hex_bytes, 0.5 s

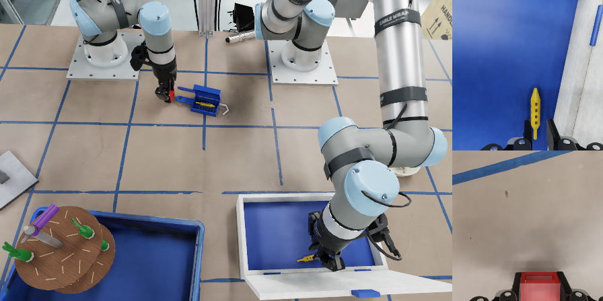R -150 793 672, 0 100 0, 24 0 97, 39. L 257 712 141, 3 99 -13, 21 -14 -97, 19. Camera 813, 5 86 50, 100 -6 0

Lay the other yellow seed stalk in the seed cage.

800800800800800800FFD7FF800928800800800C86
